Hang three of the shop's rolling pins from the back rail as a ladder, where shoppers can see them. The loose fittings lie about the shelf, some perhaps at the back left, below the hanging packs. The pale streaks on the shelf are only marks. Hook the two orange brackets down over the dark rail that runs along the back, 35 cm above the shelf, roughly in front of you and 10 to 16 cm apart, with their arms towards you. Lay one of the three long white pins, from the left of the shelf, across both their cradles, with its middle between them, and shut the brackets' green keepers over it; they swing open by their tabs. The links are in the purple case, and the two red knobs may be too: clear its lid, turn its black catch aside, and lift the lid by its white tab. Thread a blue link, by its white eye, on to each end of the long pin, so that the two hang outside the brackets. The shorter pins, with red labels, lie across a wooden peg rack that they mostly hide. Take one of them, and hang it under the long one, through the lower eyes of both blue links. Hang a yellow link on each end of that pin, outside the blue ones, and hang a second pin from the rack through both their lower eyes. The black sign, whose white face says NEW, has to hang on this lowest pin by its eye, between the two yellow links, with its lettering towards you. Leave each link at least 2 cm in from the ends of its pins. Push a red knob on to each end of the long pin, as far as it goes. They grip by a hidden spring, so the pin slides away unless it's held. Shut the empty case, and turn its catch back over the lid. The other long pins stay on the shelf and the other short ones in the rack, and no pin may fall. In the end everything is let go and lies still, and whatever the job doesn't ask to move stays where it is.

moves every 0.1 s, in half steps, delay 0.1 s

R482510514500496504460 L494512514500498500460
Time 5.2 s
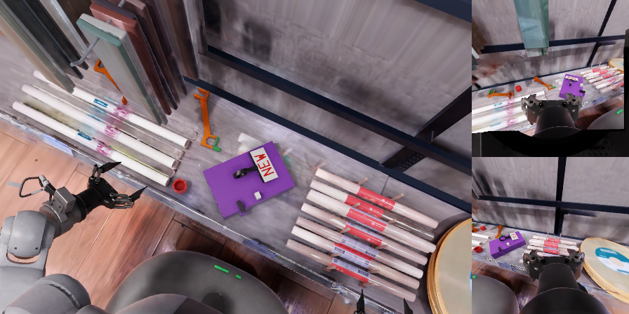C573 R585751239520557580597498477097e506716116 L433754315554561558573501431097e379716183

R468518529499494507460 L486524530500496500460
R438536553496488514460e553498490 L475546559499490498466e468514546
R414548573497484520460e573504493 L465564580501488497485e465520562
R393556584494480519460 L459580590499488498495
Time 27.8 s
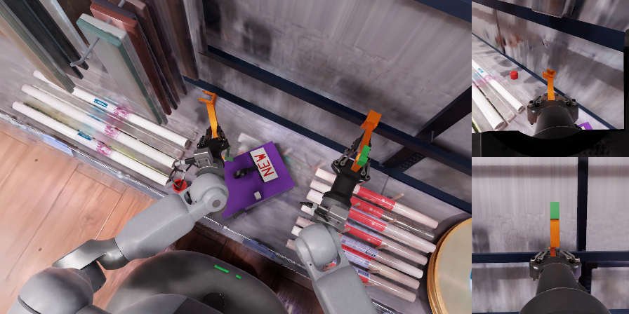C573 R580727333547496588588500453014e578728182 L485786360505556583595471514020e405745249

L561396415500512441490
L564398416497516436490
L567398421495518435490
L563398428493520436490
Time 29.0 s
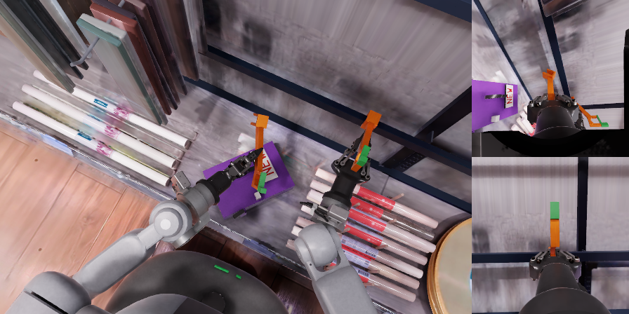C573 R580727333547496588588500453014e578728182 L518746327573530562533406507020e391742230

L584402509485530463490
L590402525481532469490
L582408540484530479490
L574426545487528489490
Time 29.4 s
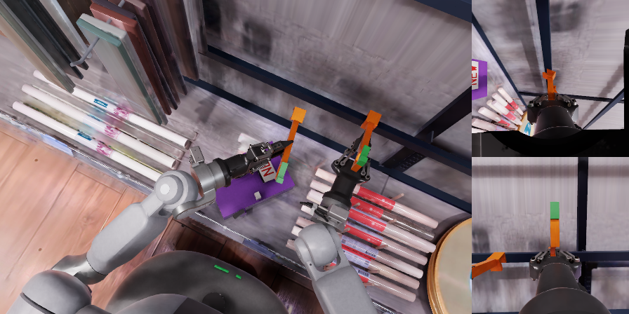C573 R580727333547496588588500453014e578728182 L536728327590518539513402515020e400745243

L549462544492516493490e541490589
L531492538495506496490e518488556
L515512515
L505498504
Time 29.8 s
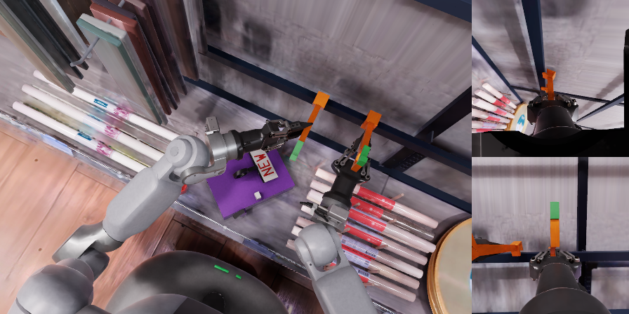C573 R580727333547496588588500453014e578728182 L545723335594516528511403520020e408744259

L500492500
L502492499
L502492499
L501492502
L500494500
L500496500
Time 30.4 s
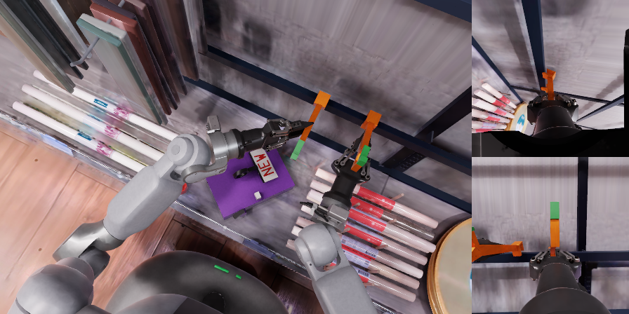C573 R580727333547496588588500453014e578728182 L545723335595516528511403520020e409744260

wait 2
R497510499504498498490 L506504508502500499490
R496518497505498497490 L511510517
R496524497505498497490 L510508519494500506490
R495528498505498497490 L511496517484500508490
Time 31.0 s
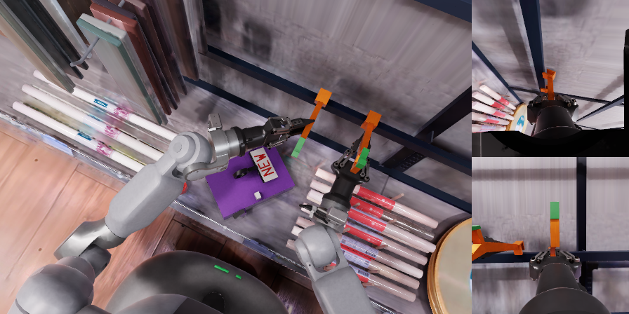C573 R580728332546492588589501454014e578728181 L546723337595516528511403520020e410743262

R495524498501498497520 L511478517477500512490e525484555
R496518500497500499520 L508478519472500515490e529478564
R497514499498500501517 L504494516481500510490
R496512500498498501505 L504516512488500507490
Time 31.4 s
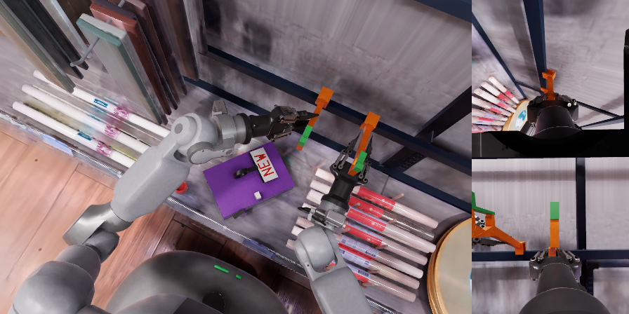C573 R580730332546489588589501454030e577729181 L548721339593529523520409536020e415740271

R490512485 L502518508491498505490
R482514471 L501506506
R478510464 Le490492512
R480508467 Le487492514
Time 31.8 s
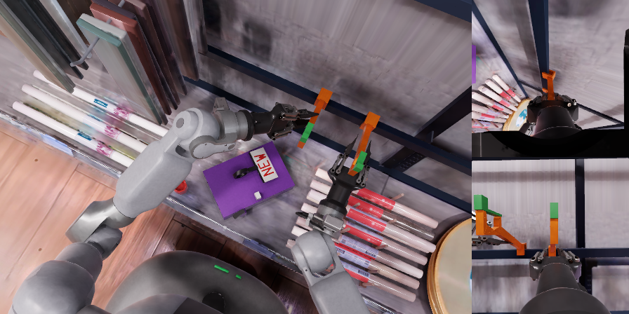C573 R578731329545490589589500455032e577729179 L549723340592532522522411540020e416740273

R483506473e491504475
R486506478e490506478
R491504482
R494502489
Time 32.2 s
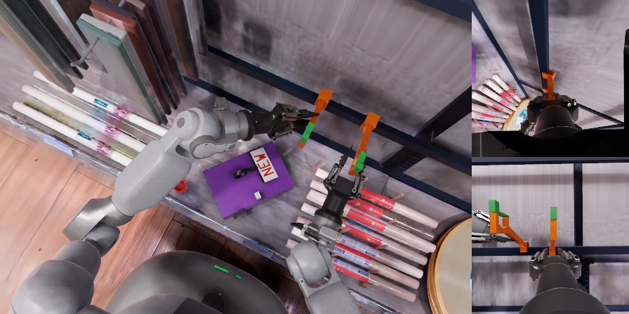C573 R575732324545490589589500455032e576729174 L549723340592533522522411540020e415739274

R497502490
R494502489
R493504488
R493504488
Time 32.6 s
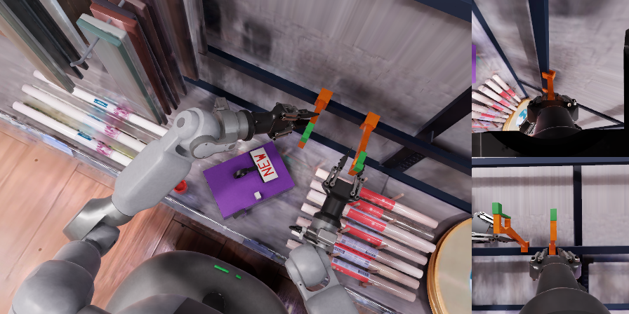C573 R574732322545490589589500455032e576729173 L549723340592532522522411541020e415739274

R492506489 Le489494508
R493504490 Le489494508
R494506494
R498504496
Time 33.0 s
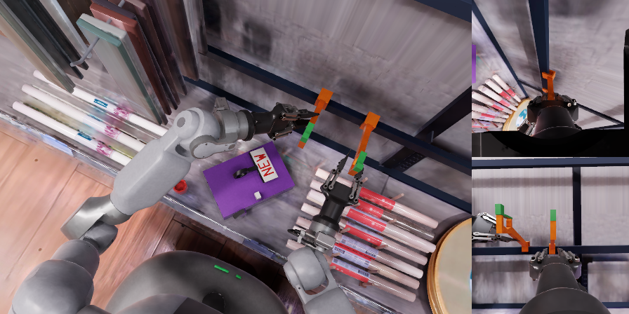C573 R574732321545490589589500455032e576729171 L549723340592532522522411541020e414738275

R496504497
R496504497
R496504497
R499504498
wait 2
R498506488503490510505 L499508503
R494512476507478517505 L499514503
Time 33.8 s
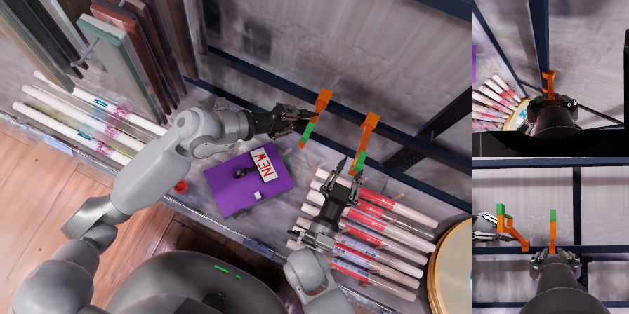C573 R573733320544490589590502456033e577728170 L549723340592532522522411541020e414738275

R500514453515466524500 L499520503
R500514436522456529500 L497524504
R511512440522468516500 L497526504
R518508452520482503500e490488456 L497524504502500499490
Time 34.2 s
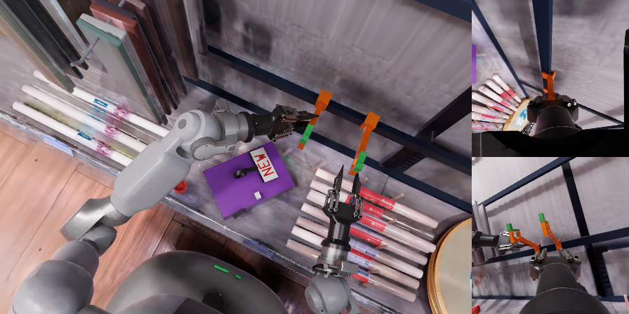C573 R570735311521484596596524483036e583718158 L549726340592532522521411540020e413739274

R506504469516488500500e470514466 L496516502502500499518
R513500477513494500500 L497510504501498502518
R507478467532490492500 L498504501499500503515
R502472449547484486500e335614463 L500504496
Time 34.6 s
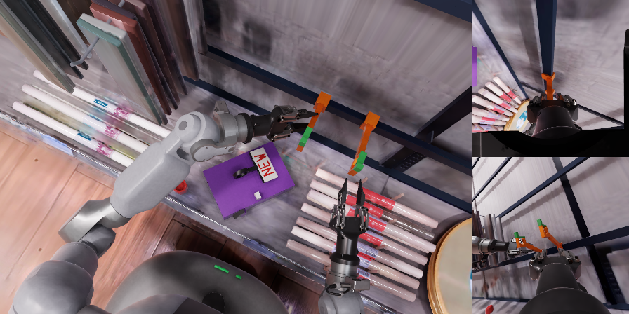C573 R567732302506465594597523503036e574722152 L549727342592531523520411540036e411739273

R519466456549486485500e307630499 L478498489
R529440464551486482500e338612550 L456494485
R529450478538490486500e398572559 L432496475510500510496
R523466492522492495500e446542551 L422506464519502519500
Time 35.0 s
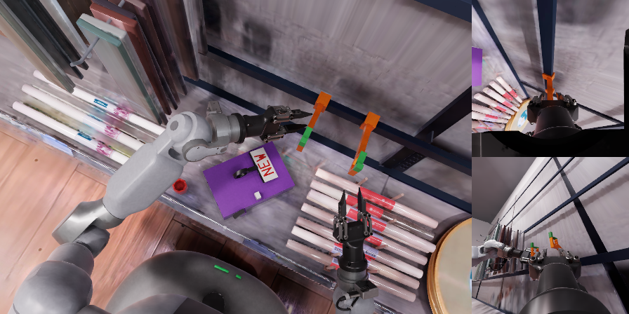C573 R566725296490442581597511520036e553737152 L542727340592533523522411539036e407738272

R514468509513488502500 L438540451538506537500
R501464515511480503500 L458572447553508553500
R495462521508476507500e492518549 L471584434555516557500
R493468524503476510500e480520547 L470582439554522555500e469482510
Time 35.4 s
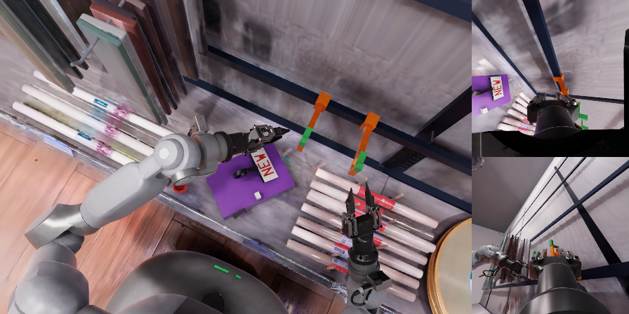C573 R567718297481434573594509533036e549742161 L530737333580550534550414510033e394734272

R503478514502490508500 L466580448551530554500e474480514
R506492503 L467576450551534552500
L464568467548534547500
Re474510511 L470562469541538544500
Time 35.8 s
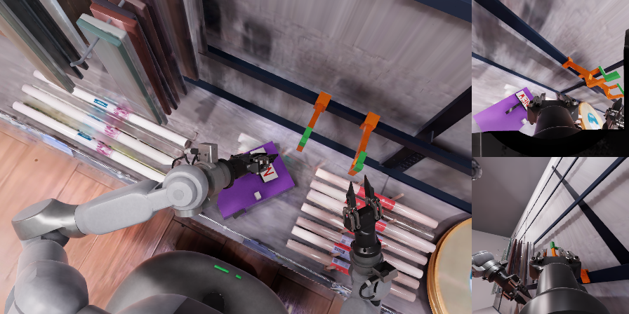C573 R566714300477433570591512540036e547744166 L523753325565563542576444467033e388729275

Re471512513 L475544484530528531500
R506496499 L484530486519518519500
L485524490514514513500
L486522491511514512500e483470523
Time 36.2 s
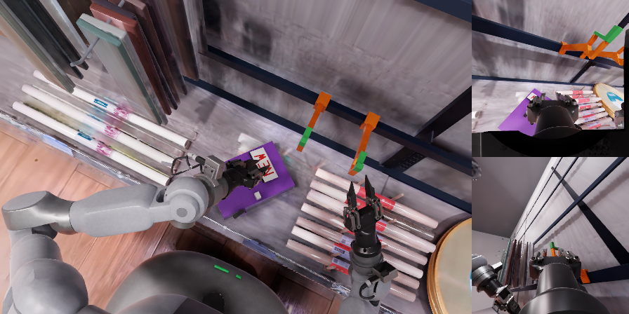C573 R567714300478432570591512540036e544745167 L518761322560566545576469443033e383724279

L475538495523528522500e474452536
L464554496536542533500
Re484506508 L449578498538550541500
Re486506508 L446584501540556540500
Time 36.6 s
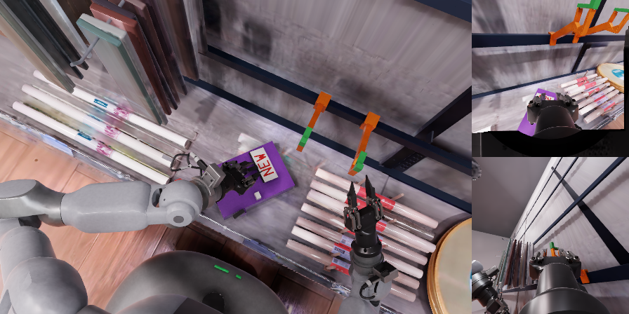C573 R567714300478433570591512540036e543745167 L513768321559567544563495422033e378715285

L439588510537554539500e473426539
L438590508530554539500e484432538
L452570512521540527500
L461552512513524520500
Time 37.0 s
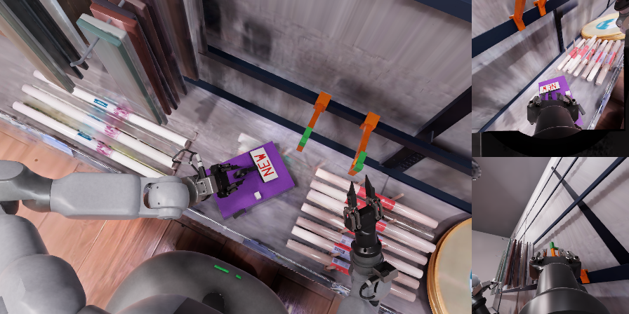C573 R567714300478433570591512540036e542746168 L504784323558572538524529408033e373702291

L480528501506512511500
L490510503
L496504500
L496502500
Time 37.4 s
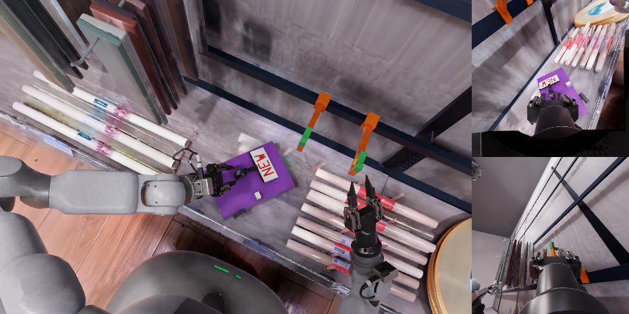C573 R567714300478433570591512540036e542746168 L500788323557574536515534407033e373700293

L496502500
L497502499
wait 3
R497488511498500501500 L509516509
R494476519496500502500 L518532517
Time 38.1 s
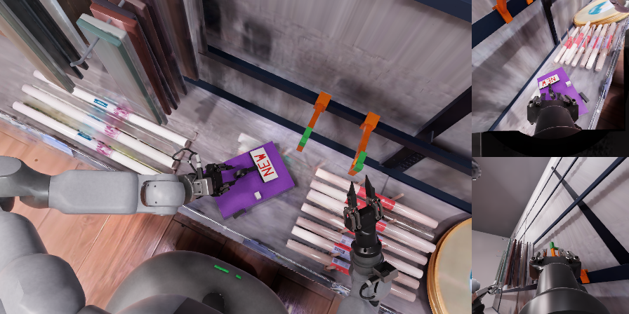C573 R567714300478433571591512540036e542746168 L500789324556574537515535407033e373700293

R490464524496500505500 L527542522
R489460526496498505500 L530544522
R489468522 L523534517
R492476520 L513524511
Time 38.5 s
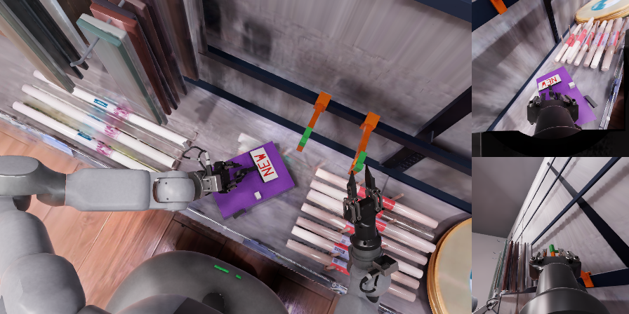C573 R566708305480435573590516540036e542746168 L506796327557574536515534407033e379705295

R495488512499500498475 L506510506502500499467e511496512
R496494505500500500475 L504504500502500499467e506492511
R498498501500500500482 L500502500500500500479
R498502501500500500492 L498502501500500500487
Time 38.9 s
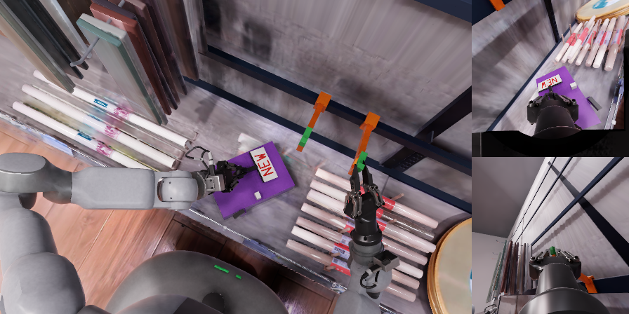C573 R565705307479435573590516540019e542746170 L507798329557573537515535408014e382705296

R498504501500500500493 L498502501500500500487
R496504502498500501493 L497502499500500500487
R496504502
R496504502
R498500505488498507490 L498478501
R501496506475498513490 L500456500
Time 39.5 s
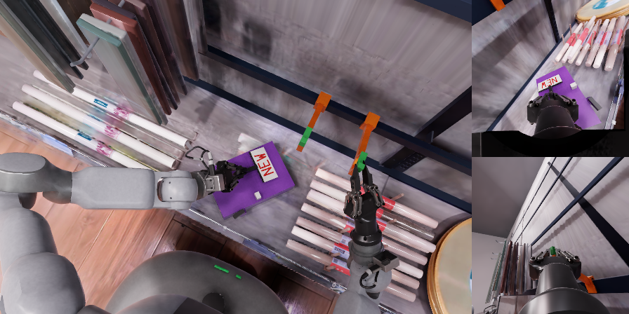C573 R565705307481436575590519539019e543745166 L506798328556574537515535408014e380704296

R502492508458500520490 L481436519502490490490
R503490510448500525504 L461428537505480479490
R503490510446500526500 L417464560509472470490
R504492512445498525490 L399490570511470465490
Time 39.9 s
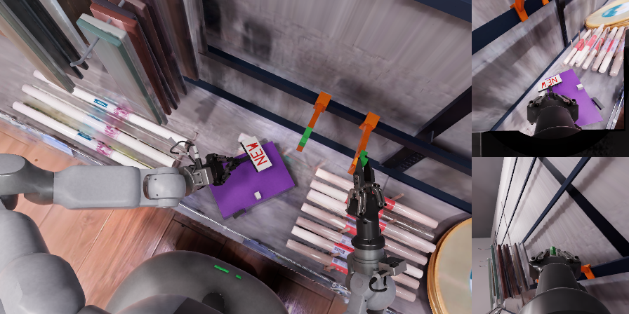C573 R567703309489457590585543530019e544742157 L500787335560566545528535411014e373699293

R505494513445498525490 L373514577513478473490
R505494513445500525504 L377510579516486475490
R506496515445500525500 L374514583518494483490e463480465
R506496515446498526490e577488568 L376518582518500491490e473490471
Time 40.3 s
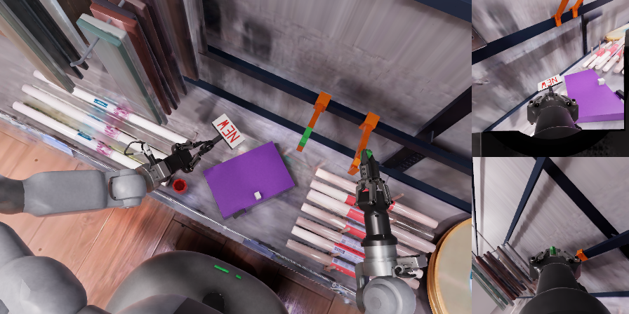C573 R569701313494495600573568508019e551740158 L477787349566547558547535419014e362692286

R504498516448498525490e604470576 L391518581511502499490
R501500515448496521504 L408516574507504505490
R499500512459496517500 L442508553505504504490
R497498511473496512490e596430528 L463504538503502505490
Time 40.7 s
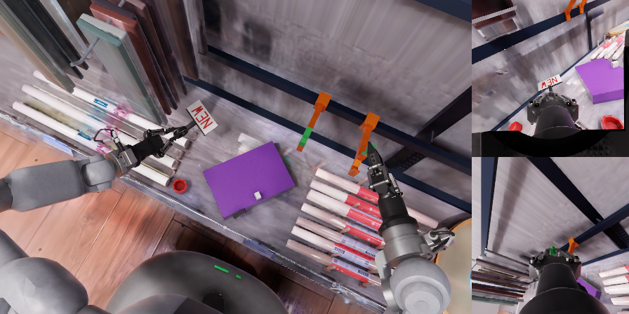C573 R571702316492531595558579479019e568735173 L457792362568543559544540420014e358690282

R496498505488498507519e577436491 L476502531500502504490
R498502496495498498519 L475504534498502505490
R499500498499500498514 L453518566491502521490
R500496500e532464476 L437532590483502532490
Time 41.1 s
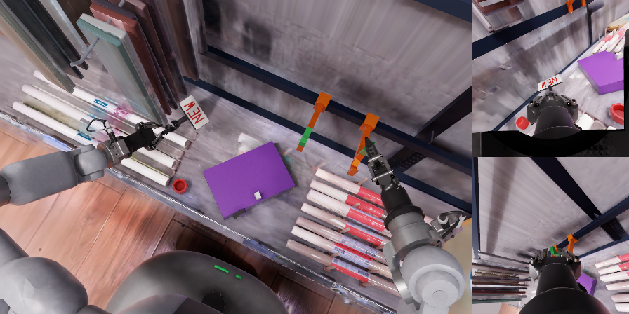C573 R570702317489539591555579473034e580726174 L450795368567549556539540417014e359690284

R501488481e541448453 L443536605479496536490e528524523
R507484458 L458556595474492541490e550544535
R508466455503498480500 L489552556484494522490
R510454459506496460500e541426440 L500544530
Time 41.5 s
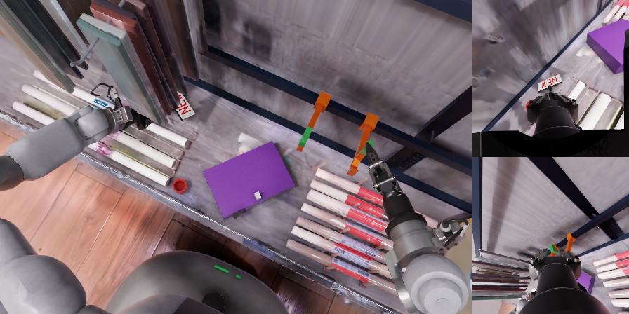C573 R571701312489539591557578473036e585719167 L440806385550574546531535411014e365694288

R495454478513496443500e543422448 L495544503
R486466494515494431500 L499530498
R457484500517492446500 L501510502
R453490500520494462500e508468468 L503504501
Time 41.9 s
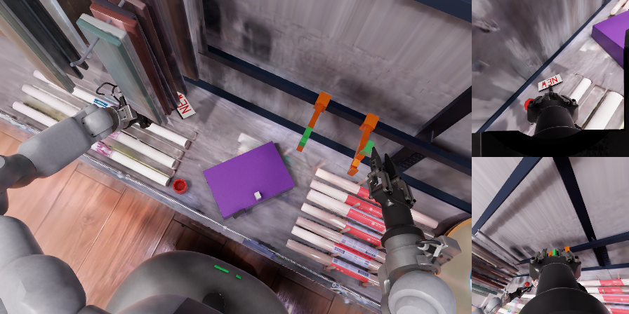C573 R571692309504531595587546481036e590708159 L439813387548574546531535412014e369699290

R456496498515494481500e511464469 L504502498
R470506495508496489500 L504502498
R463504499518498488500 L504502498
R443508499529496487500 L504502498
